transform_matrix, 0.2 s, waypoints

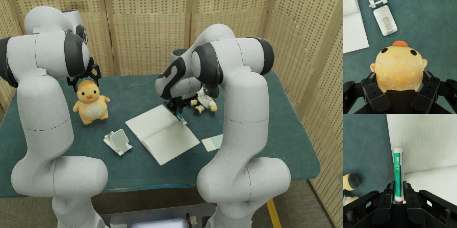R 545 -74 68, 4 2 -100, -50 87 0, 15. L 541 317 202, -16 -7 -98, -41 91 0, 74. Camera -497 -57 1077, 71 1 -70, 2 -100 1
right matrix: -0.867 -0.497 0.036 0.545 -0.496 0.868 0.023 -0.074 -0.042 0.002 -0.999 0.068; gripper: 0.015
left matrix: -0.899 -0.406 -0.165 0.541 -0.400 0.914 -0.073 0.317 0.180 0.000 -0.984 0.202; gripper: 0.074

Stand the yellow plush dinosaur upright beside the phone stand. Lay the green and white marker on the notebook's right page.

right matrix: -0.860 -0.509 0.045 0.532 -0.508 0.861 0.033 -0.073 -0.056 0.006 -0.998 0.068; gripper: 0.000
left matrix: -0.915 -0.366 -0.167 0.511 -0.360 0.930 -0.066 0.336 0.180 0.000 -0.984 0.202; gripper: 0.034
